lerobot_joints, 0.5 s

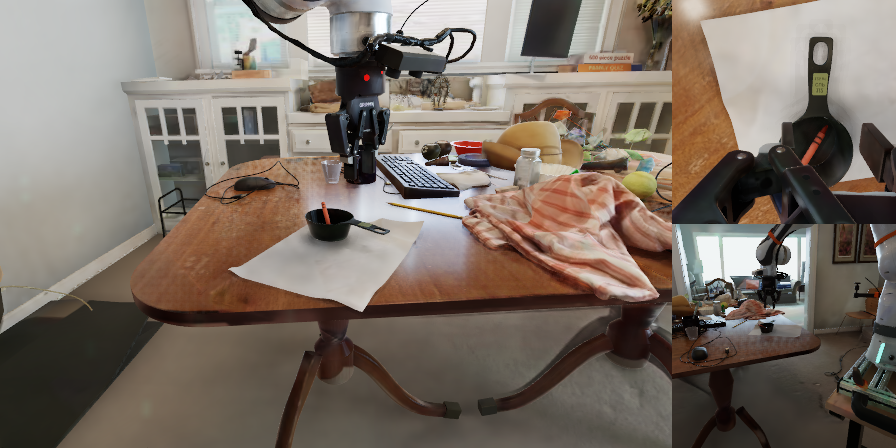R joints -2 24 -4 -108 3 134 -116, 629 -59 130, 0 0 -100, -95 -31 0, 49. Camera 280 -522 265, 51 78 -37, 83 -55 -2
{"j1.pos": -1.9, "j2.pos": 24.5, "j3.pos": -3.7, "j4.pos": -108.2, "j5.pos": 3.1, "j6.pos": 133.6, "j7.pos": -116.2, "grip.pos": 56}

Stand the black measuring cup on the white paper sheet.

{"j1.pos": -1.6, "j2.pos": 24.5, "j3.pos": -4.2, "j4.pos": -108.2, "j5.pos": 3.2, "j6.pos": 133.6, "j7.pos": -116.4, "grip.pos": 55}
